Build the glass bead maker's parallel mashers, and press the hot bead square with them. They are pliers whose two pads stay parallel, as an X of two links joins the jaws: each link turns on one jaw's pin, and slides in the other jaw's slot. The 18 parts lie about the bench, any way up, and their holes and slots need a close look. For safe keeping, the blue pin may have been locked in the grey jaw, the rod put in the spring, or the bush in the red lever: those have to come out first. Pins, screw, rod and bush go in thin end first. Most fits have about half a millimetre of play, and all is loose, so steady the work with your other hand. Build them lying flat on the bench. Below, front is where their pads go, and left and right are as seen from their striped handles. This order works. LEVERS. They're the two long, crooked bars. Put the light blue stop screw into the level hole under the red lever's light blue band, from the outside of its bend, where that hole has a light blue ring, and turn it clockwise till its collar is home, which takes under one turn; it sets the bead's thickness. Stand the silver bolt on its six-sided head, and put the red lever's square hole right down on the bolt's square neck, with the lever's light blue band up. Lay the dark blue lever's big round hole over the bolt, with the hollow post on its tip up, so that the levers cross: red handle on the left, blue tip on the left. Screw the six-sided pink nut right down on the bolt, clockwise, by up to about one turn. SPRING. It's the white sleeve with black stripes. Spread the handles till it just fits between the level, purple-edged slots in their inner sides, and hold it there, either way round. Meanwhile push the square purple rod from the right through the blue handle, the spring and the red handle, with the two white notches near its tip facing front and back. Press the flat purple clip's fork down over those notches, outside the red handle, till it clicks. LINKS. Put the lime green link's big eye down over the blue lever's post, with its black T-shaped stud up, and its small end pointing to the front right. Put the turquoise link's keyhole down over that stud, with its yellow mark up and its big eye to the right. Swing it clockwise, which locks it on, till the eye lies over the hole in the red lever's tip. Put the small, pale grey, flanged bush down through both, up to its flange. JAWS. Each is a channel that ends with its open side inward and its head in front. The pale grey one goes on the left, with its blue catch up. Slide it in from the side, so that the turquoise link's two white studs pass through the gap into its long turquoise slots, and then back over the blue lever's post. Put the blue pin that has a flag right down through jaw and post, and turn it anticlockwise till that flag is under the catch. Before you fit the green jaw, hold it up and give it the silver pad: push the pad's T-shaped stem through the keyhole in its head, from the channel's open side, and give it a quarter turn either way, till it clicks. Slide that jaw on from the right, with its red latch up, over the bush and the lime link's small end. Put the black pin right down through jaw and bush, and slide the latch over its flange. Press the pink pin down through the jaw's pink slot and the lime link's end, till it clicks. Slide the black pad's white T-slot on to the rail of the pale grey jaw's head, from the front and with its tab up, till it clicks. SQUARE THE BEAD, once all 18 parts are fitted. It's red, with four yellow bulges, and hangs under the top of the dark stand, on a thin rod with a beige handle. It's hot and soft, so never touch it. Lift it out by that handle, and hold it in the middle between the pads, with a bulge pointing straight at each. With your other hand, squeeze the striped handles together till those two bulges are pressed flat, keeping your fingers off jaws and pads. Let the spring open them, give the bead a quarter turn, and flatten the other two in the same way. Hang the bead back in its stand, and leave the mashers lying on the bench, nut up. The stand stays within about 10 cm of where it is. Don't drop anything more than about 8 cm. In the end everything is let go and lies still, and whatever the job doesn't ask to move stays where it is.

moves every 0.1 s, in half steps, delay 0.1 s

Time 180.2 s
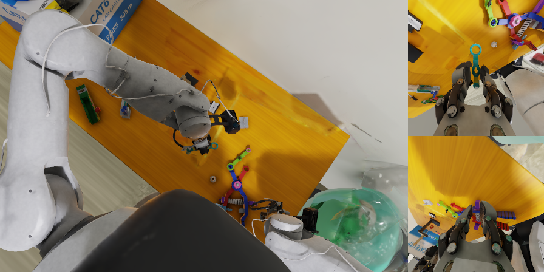C575 R553740249513596526486528405016e588623195 L500725298513598489526486404018e432613321

L542526491504510492490
L544526494506510491490
L555536497509514489490
L562542492508516487490e545544492
L543528495506510491490e526534495
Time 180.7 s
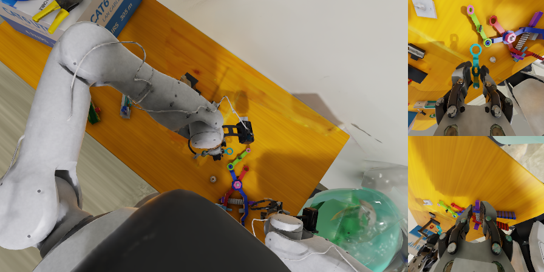C575 R553740249513596526486528405016e588623195 L512734296521598493513490401018e443619320

L543528493504508492490
L554532495508512490490
L554534495508512490490
L544528497506510491490
L523516499504506495490
